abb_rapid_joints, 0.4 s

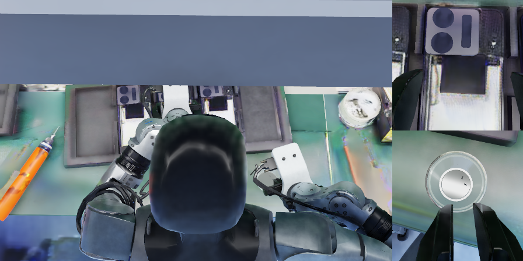R joints 6 -68 1 -59 105 51 -52, 145 -151 102, 45 16 -88, 32 -95 -1, 14. L joints -38 16 -25 -8 -76 47 76, 319 69 57, 63 8 -78, 12 -99 -1, 67. Camera -97 8 1044, 34 1 -94, 4 -100 0
T_ROB_R: MoveAbsJ [6.0,-68.0,1.4,-58.7,104.7,50.8,-51.5], vmax, fine, tool0;
T_ROB_R: g_MoveTo 13.6;
T_ROB_L: MoveAbsJ [-37.7,16.4,-24.7,-7.7,-75.5,47.1,76.5], vmax, fine, tool0;
T_ROB_L: g_MoveTo 66.5;

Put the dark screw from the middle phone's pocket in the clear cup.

T_ROB_R: g_MoveTo 14.6;
T_ROB_L: MoveAbsJ [-36.6,16.8,-25.5,-7.5,-73.3,45.6,74.0], vmax, fine, tool0;
T_ROB_L: g_MoveTo 81.7;
